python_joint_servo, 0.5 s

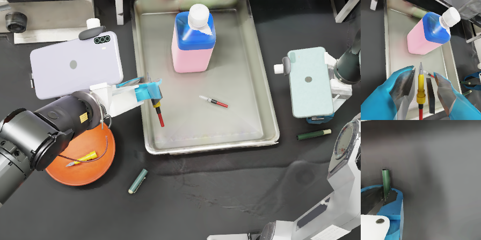R joints -27 104 -75 0 67 29, 282 -453 11, 1 -1 -100, 98 -22 1, 11. L joints -39 80 -67 4 33 86, 326 -63 177, 51 -55 -66, -17 -82 55, 6. Camera 4 3 866, 34 -15 -93, -18 -98 9
right.servo_j([-0.469, 1.821, -1.307, -0.006, 1.176, 0.508])
right.gripper.move(0.011)
left.servo_j([-0.672, 1.400, -1.172, 0.070, 0.577, 1.493])
left.gripper.move(0.006)

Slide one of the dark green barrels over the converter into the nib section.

right.servo_j([-0.466, 1.827, -1.314, -0.006, 1.176, 0.508])
right.gripper.move(0.000)
left.servo_j([-0.677, 1.406, -1.167, 0.068, 0.557, 1.484])
left.gripper.move(0.000)
